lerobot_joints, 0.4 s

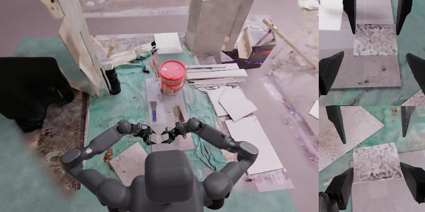R joints -3 38 -47 96 37 -20 -47, 439 -19 134, 0 71 -70, 100 0 0, 65. L joints -5 -40 55 -96 -41 18 46, 440 29 143, 0 -71 -71, -100 0 0, 83. Camera -102 40 1422, 55 -4 -84, -6 -100 1
{"right_j1.pos": -2.9, "right_j2.pos": 38.1, "right_j3.pos": -46.6, "right_j4.pos": 95.6, "right_j5.pos": 36.9, "right_j6.pos": -20.3, "right_j7.pos": -47.4, "right_grip.pos": 73, "left_j1.pos": -5.3, "left_j2.pos": -40.5, "left_j3.pos": 55.3, "left_j4.pos": -95.8, "left_j5.pos": -40.8, "left_j6.pos": 17.9, "left_j7.pos": 45.6, "left_grip.pos": 94}

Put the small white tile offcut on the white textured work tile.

{"right_j1.pos": -2.9, "right_j2.pos": 38.1, "right_j3.pos": -46.6, "right_j4.pos": 95.6, "right_j5.pos": 36.9, "right_j6.pos": -20.3, "right_j7.pos": -47.4, "right_grip.pos": 54, "left_j1.pos": -4.6, "left_j2.pos": -42.1, "left_j3.pos": 55.7, "left_j4.pos": -95.3, "left_j5.pos": -40.6, "left_j6.pos": 18.4, "left_j7.pos": 44.4, "left_grip.pos": 96}
